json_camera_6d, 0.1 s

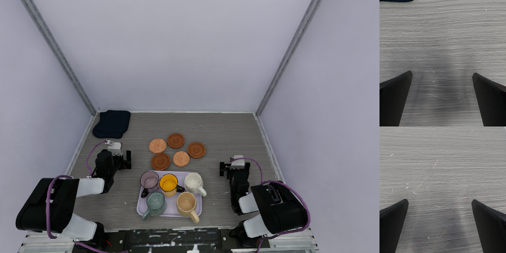R 226 203 884, 10 -61 79, 99 -1 -14, 89. L -371 172 909, -3 -40 92, 100 7 6, 88. Camera 864, 3 -63 -78
{"right": {"position": [0.226, 0.203, 0.884], "rotation": [-0.089, -0.794, -0.602, 0.991, -0.009, -0.135], "gripper": 0.089}, "left": {"position": [-0.371, 0.172, 0.909], "rotation": [0.084, -0.915, -0.395, 0.996, 0.067, 0.057], "gripper": 0.088}}

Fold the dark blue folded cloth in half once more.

{"right": {"position": [0.226, 0.203, 0.884], "rotation": [-0.089, -0.794, -0.602, 0.991, -0.009, -0.135], "gripper": 0.089}, "left": {"position": [-0.379, 0.117, 0.911], "rotation": [0.213, -0.909, -0.358, 0.969, 0.149, 0.198], "gripper": 0.080}}
